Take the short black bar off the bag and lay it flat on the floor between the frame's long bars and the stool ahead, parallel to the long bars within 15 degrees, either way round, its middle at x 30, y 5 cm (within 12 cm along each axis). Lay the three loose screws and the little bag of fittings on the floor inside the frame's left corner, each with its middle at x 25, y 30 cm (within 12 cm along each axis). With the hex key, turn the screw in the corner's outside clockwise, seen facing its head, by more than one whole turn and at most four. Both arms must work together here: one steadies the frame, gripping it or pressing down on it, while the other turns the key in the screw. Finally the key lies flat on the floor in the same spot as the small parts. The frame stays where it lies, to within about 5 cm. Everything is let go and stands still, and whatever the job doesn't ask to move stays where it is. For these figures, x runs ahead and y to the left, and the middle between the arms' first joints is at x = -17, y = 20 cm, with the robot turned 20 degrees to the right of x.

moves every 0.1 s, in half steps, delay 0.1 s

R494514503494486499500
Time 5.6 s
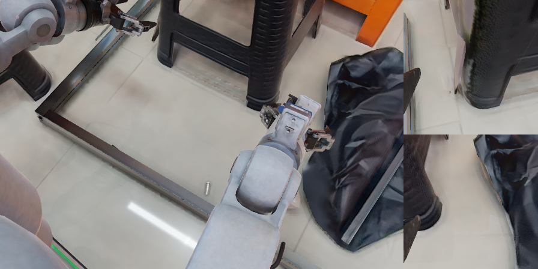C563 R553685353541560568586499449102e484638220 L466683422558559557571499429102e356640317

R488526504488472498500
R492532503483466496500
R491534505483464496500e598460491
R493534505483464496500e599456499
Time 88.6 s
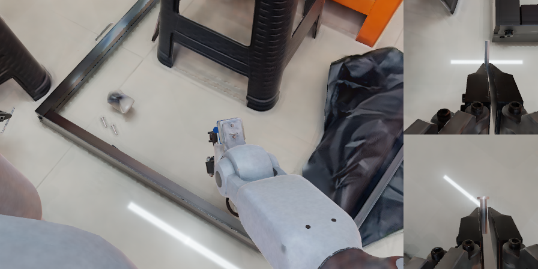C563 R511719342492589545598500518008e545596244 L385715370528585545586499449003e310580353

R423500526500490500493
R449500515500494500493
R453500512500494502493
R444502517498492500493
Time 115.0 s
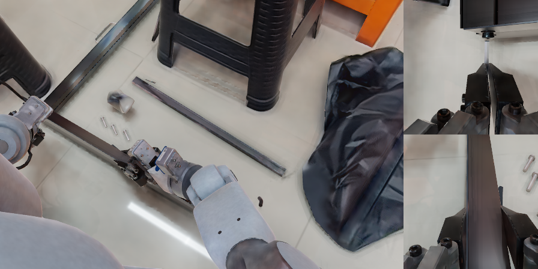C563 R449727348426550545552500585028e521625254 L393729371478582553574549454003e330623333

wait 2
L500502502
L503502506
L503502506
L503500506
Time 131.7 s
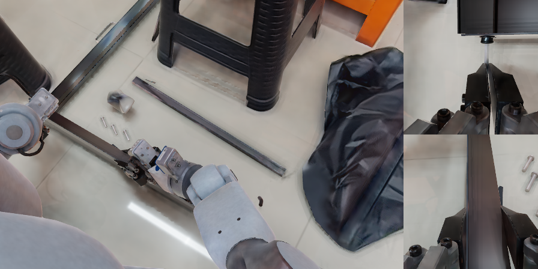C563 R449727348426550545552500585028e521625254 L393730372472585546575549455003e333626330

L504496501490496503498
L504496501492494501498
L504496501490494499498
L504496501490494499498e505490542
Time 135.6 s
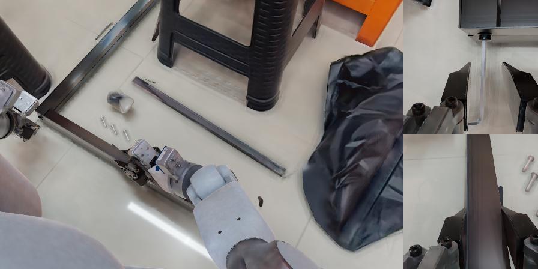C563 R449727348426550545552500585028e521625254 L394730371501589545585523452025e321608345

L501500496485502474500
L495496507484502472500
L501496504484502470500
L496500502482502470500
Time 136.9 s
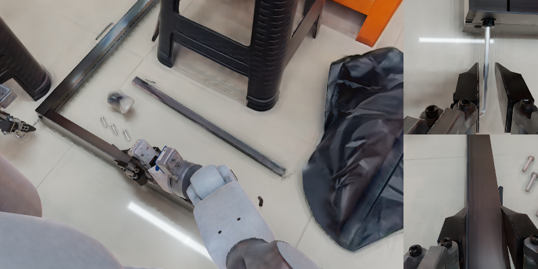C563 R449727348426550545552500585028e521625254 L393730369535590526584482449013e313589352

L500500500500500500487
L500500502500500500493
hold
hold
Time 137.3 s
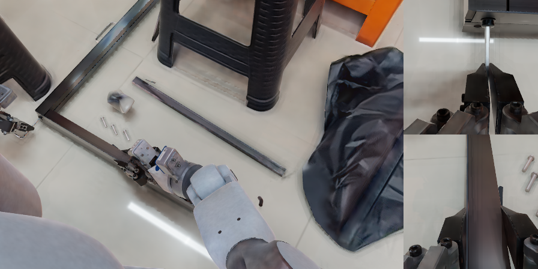C563 R449727348426550545552500585028e521625254 L393730369535590526584482449004e313590352

hold
L500498502506500513498
L498498502512500529498
L500498502513498535498
L500498502513498535498
L500496502512500533498
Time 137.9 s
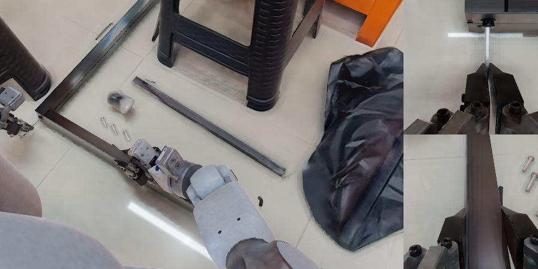C563 R449727348426550545552500585028e521625254 L392730369520593531586499449003e315595350

L500496502512500533498
L500498502516500532498
L501498504518500530498
L501500504518500530498
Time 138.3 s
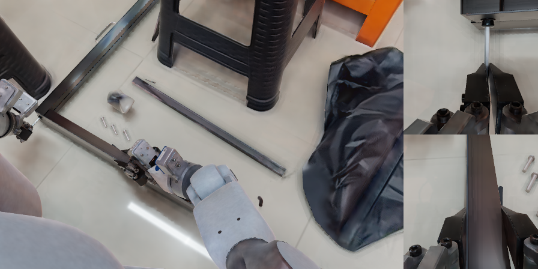C563 R449727348426550545552500585028e521625254 L392730369495591542582528451003e322609345

L501500504520502532498
L501500506520502532498
L501500504520500530498
L501500504520500530498e553560443
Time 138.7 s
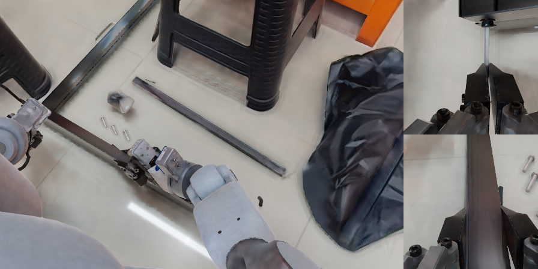C563 R449727348426550545552500585028e521625254 L391730369476581554573552456003e332622337

L499498504518502532498e549564361
L499500504510498519498
R495502495 L491504495501492504497
R493502495 L492504499
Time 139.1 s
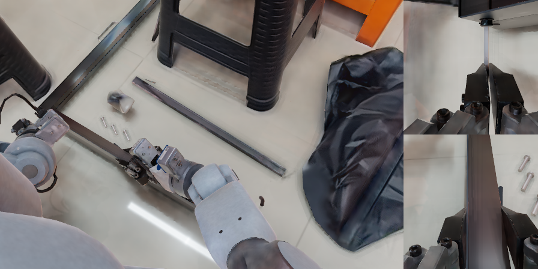C563 R450727349427550546553499585028e522625254 L392729370464570562564567461004e340632321

R495502495 L494502499
R498502496 L494502499
R498502496 L496502499
R498502496 L496502499
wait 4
L500500500500500500523
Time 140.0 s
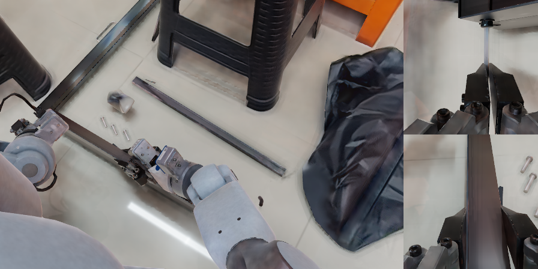C563 R449727348426550546552499585028e521625254 L391729370463570561564567461003e340632321

L502500502500500500523
L504500503494500485519
L506500501488500471506
L502494504487500465500e434452517
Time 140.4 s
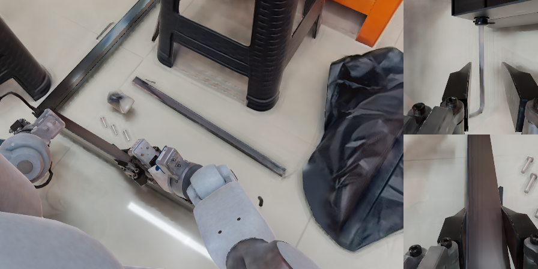C563 R449727348426550545552499585028e521625254 L391731370468575558568561459025e337629322

L510496497485500464500e436448516
L504494499485500466500
L506492501485502466500
L506494501487502465500
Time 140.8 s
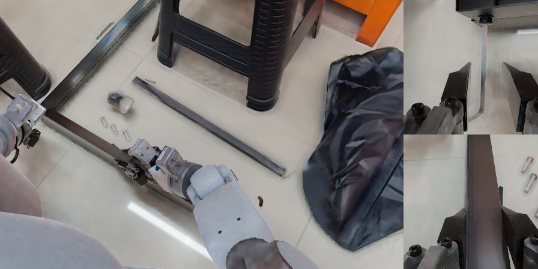C563 R449727348426550545552499585028e521625254 L392731370489587549580537453025e324618327

L504494501487500465500
L502496500486502468500
L502496502486502468500
L502496502484502468500
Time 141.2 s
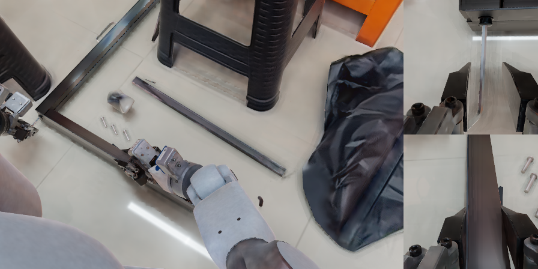C563 R449727348426550545552499585028e521625254 L393731369509591540586514450025e315606333

L498498502484502470500
L499498504484502470500
L496500502482502470500
L493500505492502483487
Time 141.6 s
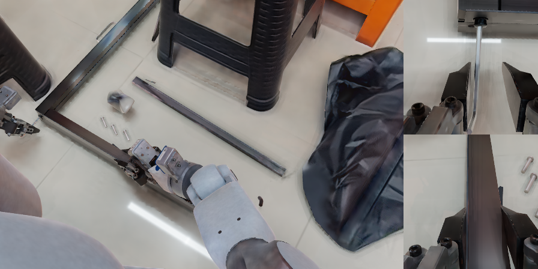C563 R449727348426550545552499585028e521625254 L394730368534590526584483449025e309595339

L491500507499500496487
L504498498500500500490
L506498499
L506498501
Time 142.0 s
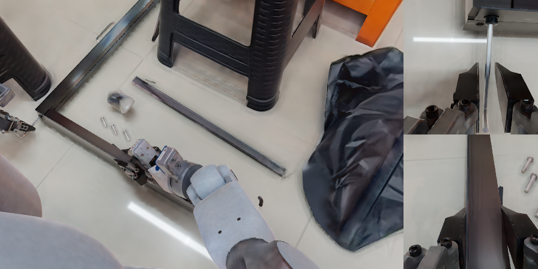C563 R449727348426550545552499585028e521625254 L392731369538589524584478450013e309592340

L506498501
L506498499
L504498499500500500488
L502500500500500500488
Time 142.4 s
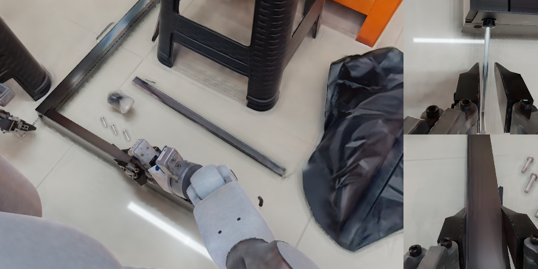C563 R449727348426550545552499585028e521625254 L393730369538589525583478449010e309592340

L500500500500500500494
hold
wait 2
L498500500506500513498
L498500500510498529498
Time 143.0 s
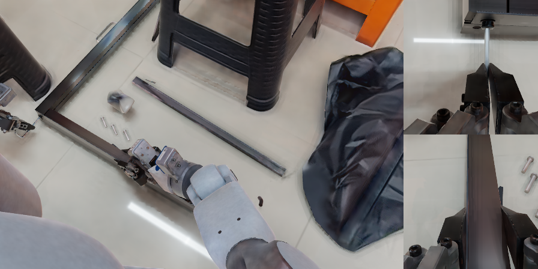C563 R449727348426550545552499585028e521625254 L393730369536590525584480449004e309593339

L500498500513498535497
L500496502513500535498
L502496502513500535498
L502496502513500535498
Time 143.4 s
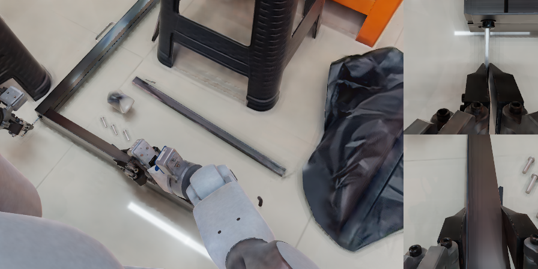C563 R449727348426550545552499585028e521625254 L392730370513593533586506449003e313602336

L502498502516500532498
L502498504518500532498
L502500504518500532498
L504500503520502530498
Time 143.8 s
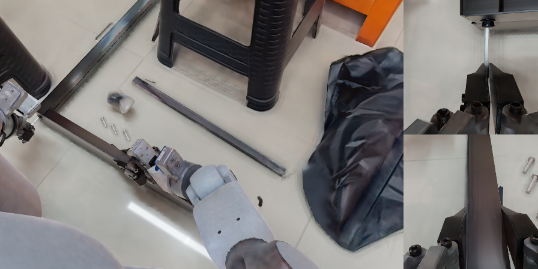C563 R449727348426550545552500585028e521625254 L392730370493590543582530451003e320614331

L502500504520502530498e558556480
L502500502518500532498e562554480
L502500504518502532498
L502500504520502532498
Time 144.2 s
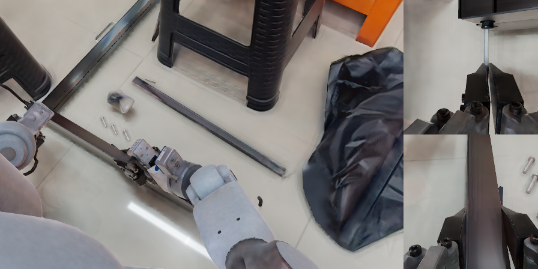C563 R448727348426550545552500585028e521625254 L391729370471578556570557457003e333627325

L502500504512500519498
L502502502503500506498
hold
L502500502
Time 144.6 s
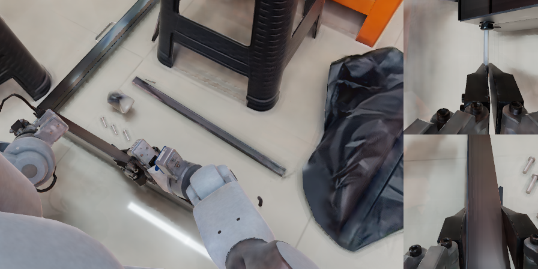C563 R448727348426550545552500585028e521625254 L391729370463570561563567461004e340632322

L502500502
L502500502
L502500502
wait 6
L502500502500500500523
L502500502500500500523
L500500502502500500519
L496500499500500500506
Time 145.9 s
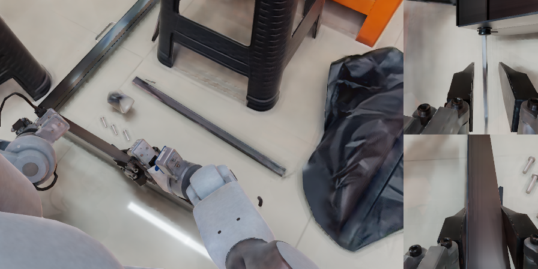C563 R449727348426550545552500585028e521625254 L392729371464570561564567461022e340632322

L496502497
L498500496
hold
hold
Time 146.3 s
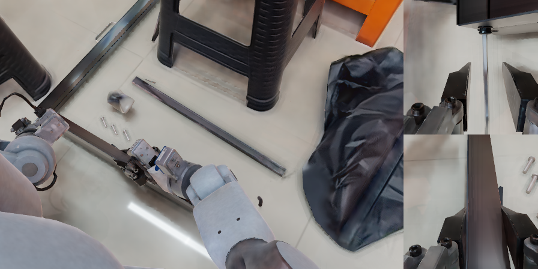C563 R449727348426550545552500585028e521625254 L392729371464570561564567461025e339631323

L500502498494500487500
L500502498488500471500
L498498502486500468500
L502496500485500466500
L504496498485500466500
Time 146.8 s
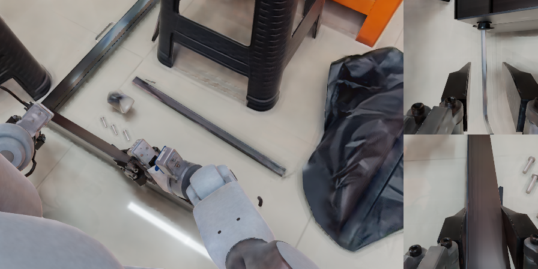C563 R449727348426550545552500585028e521625254 L392730370478581555575550456025e330624327

L498498498484500468500
L500498500483500466500
L501496504485500466500
L498498502486502468500
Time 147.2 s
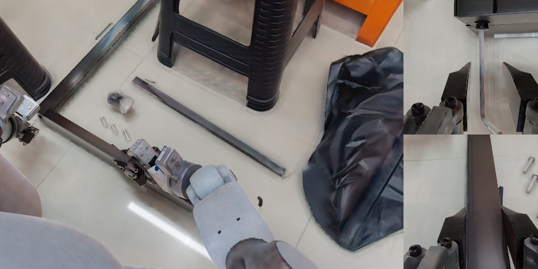C563 R449727348426550545552500585028e521625254 L393731370500590544584524451025e319611333

L498498500486502468500
L496498502484502468500
L494500501484502470500
L491500505484502472500
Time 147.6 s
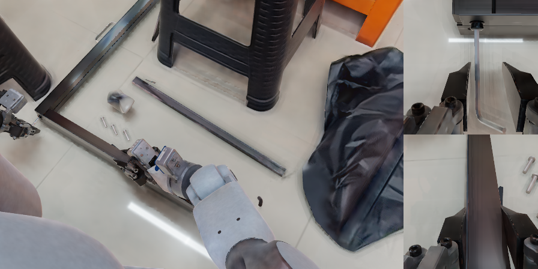C563 R449727348426550545552500585028e521625254 L394730369524591533586496449025e312598339

L492502503482502470500
L491502507490500483487
L487504508498500498487
L500500500500500500490
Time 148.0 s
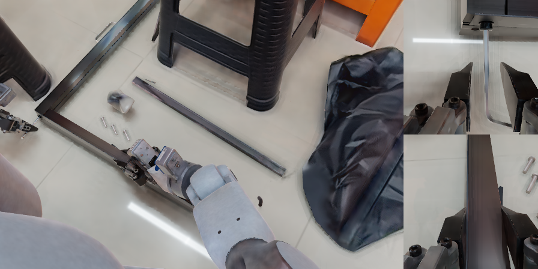C563 R449727348426550545552500585028e521625254 L393730369538589524583478449019e309591343

hold
hold
hold
hold
L500500502500500500488
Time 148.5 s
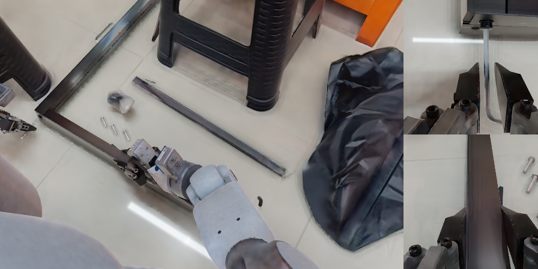C563 R449727348426550545552500585028e521625254 L393730369538589524583478449013e309591343

L500500502500500500488
L500500502500500500494
hold
hold
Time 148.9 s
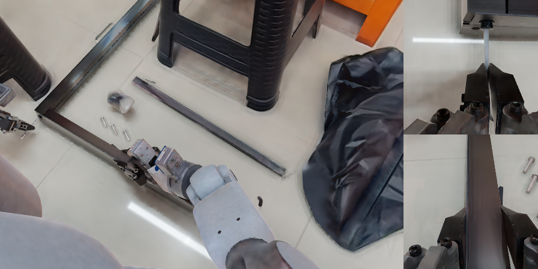C563 R449727348426550545552500585028e521625254 L393730369538589524583478449004e310592342

hold
L500498502506500515497
L498498502512498531497
L502496500513498535497
L502496500513500535497
L502496502515500534497
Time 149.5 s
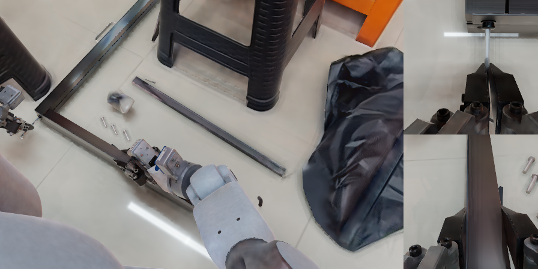C563 R449727348426550545552500585028e521625254 L392730369519593531586500449004e312598340

L502496502514500532497
L502498502516500532497
L502498504518500532497
L502498504518500532497
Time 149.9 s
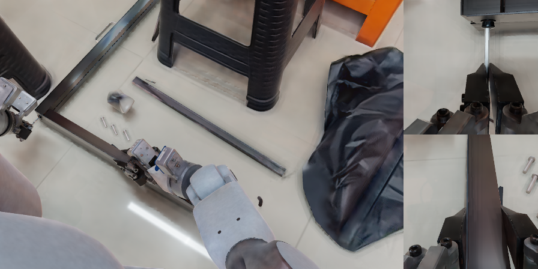C563 R449727348426550545552500585028e521625254 L392730370496591541583526451004e319611335

L502498504518502530497
L502498504520502530497
L502500504520502532497
L502500504520502532497
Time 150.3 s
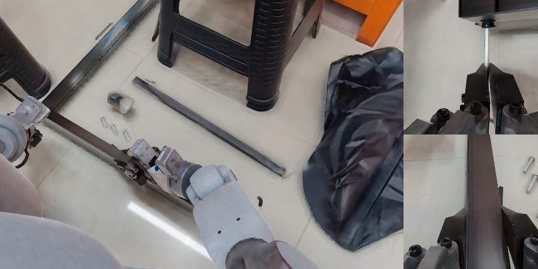C563 R449727348426550545552500585028e521625254 L391730370476581553574551455004e330624328

L503500506520502532497
L502500502512500519497
L504500501505500505497e516512484
hold
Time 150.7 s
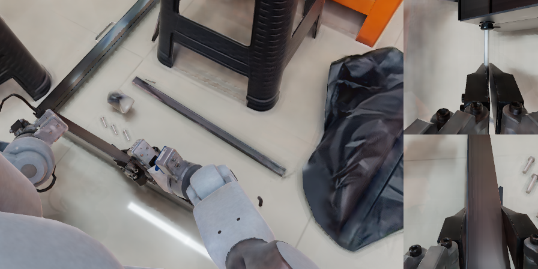C563 R449727348426550545552500585028e521625254 L391729370464570561563567461004e340632323

hold
hold
hold
hold
L502500502500500500523
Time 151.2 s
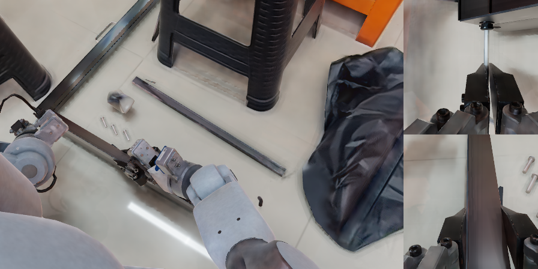C563 R449727348426550545552500585028e521625254 L391729370463570561563567461004e340632322

L502500502500500500523
L500500500500500500519
L496502497498500500506
L496502497
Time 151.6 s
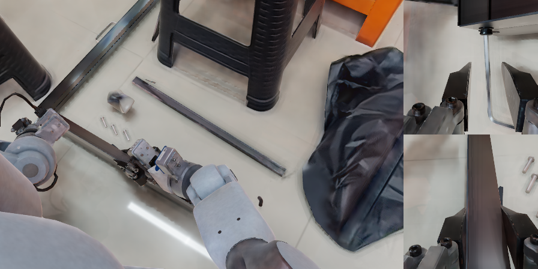C563 R449727348426550545552500585028e521625254 L392729371464570562564567461025e340632322

L496500499
hold
hold
L500502498494500487500
L500502498488500471500
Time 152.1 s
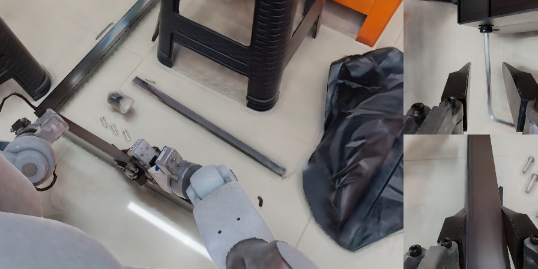C563 R449727348426550545552500585028e521625254 L392730371465572560565565460025e339631323

L498498500485500466500
L502498498483500466500
L504498498483500466500
L502496500486500468500
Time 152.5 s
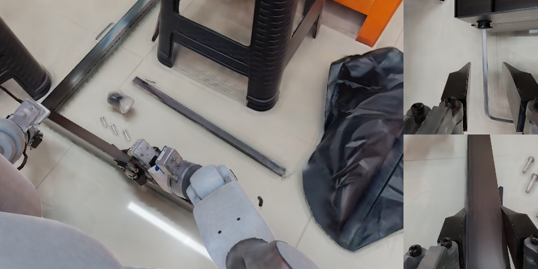C563 R449727348426550545552500585028e521625254 L392731370484584552578543454025e327621328

L500496500486500468500
L500498498485502466500
L498498500486502468500
L498500498484502468500
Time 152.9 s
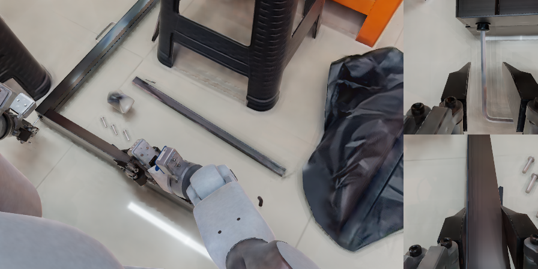C563 R449727348426550545552500585028e521625254 L393731369506591542585517451025e316608335

L498498502484502468500
L492500503484502470500
L492502503484502470500
L492502503482502472500
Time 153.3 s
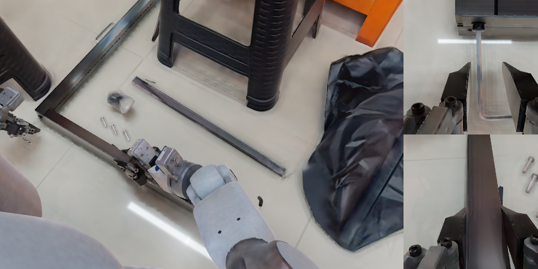C563 R449727348426550545552500585028e521625254 L395730369530591530585489449025e311596340

L489502506490500485487
L489502507500500498487
L498500498500500500490
hold
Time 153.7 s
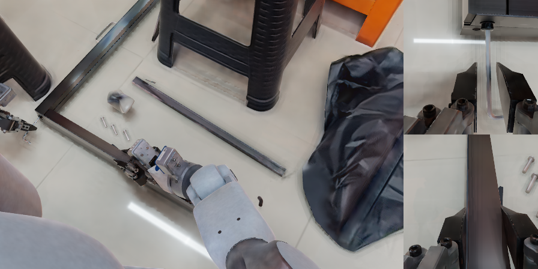C563 R449727348426550545552500585028e521625254 L393730369538589525583478449016e309591342

hold
hold
hold
L500500500500500500488
L500500500500500500488
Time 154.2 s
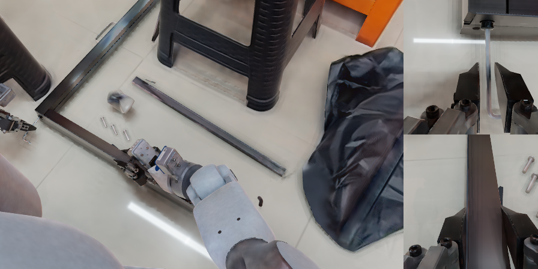C563 R449727348426550545552500585028e521625254 L393730369538589525583478449010e309591342

L500500500500500500494
hold
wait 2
L500500502506500515497
L498500502510498529498
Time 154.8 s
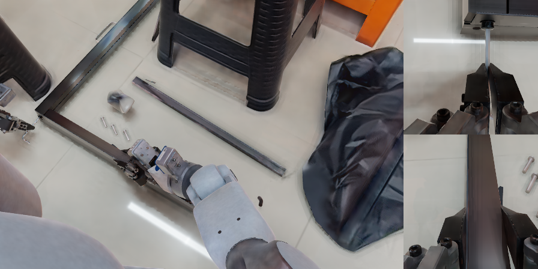C563 R449727348426550545552500585028e521625254 L393730369538589525583478449004e309591342

L500498502513498535497
L500498502513500535497
L500498502513500535497
L502498502513500535497
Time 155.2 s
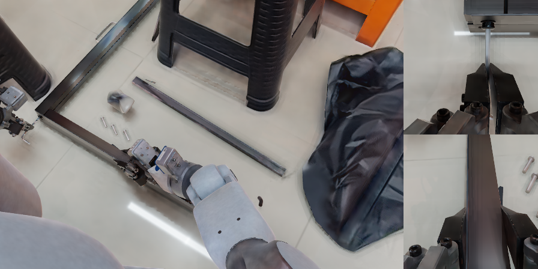C563 R449727348426550545552500585028e521625254 L392730370516593532586503449004e312599340

L502498502517500534497
L502498504518500532497
L502500504520500532497
L503500506520502532497
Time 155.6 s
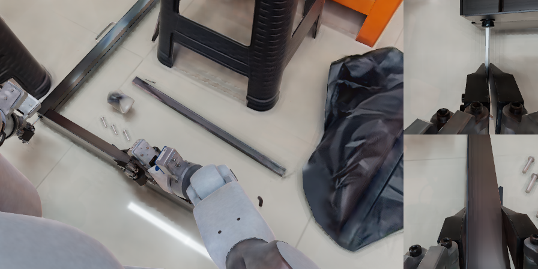C563 R449727348426550545552500585028e521625254 L392730370493590543582529451004e320613334

L503500506520502530497
L503500506520500530497
L501500504518500532497
L501500504518502534498
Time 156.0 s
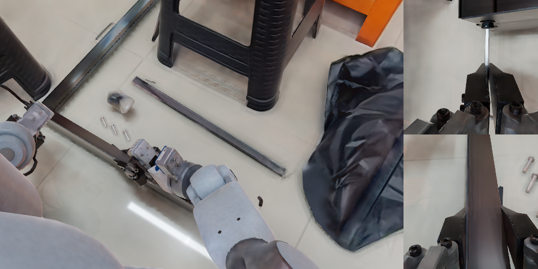C563 R449727348426550545552500585028e521625254 L391729370472578556571556457004e333626326

L502500504512502519497
L502502502505500505498
hold
hold
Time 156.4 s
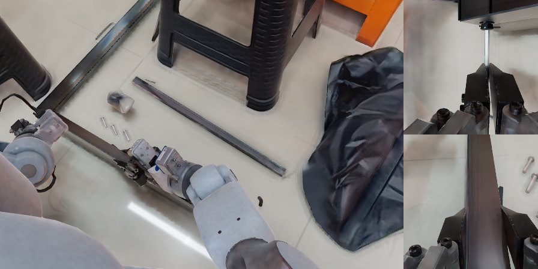C563 R449727348426550545552500585028e521625254 L391729370464570561564567461004e340632323

hold
hold
L502500502500500500523
L502500502500500500523
L500500502500500500519
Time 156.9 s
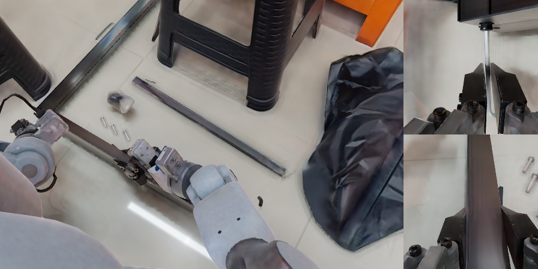C563 R449727348426550545552500585028e521625254 L392729371464570561563567461013e340632323

L498500500500500500506
hold
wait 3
L500500498492500487500
L502502498486500472500
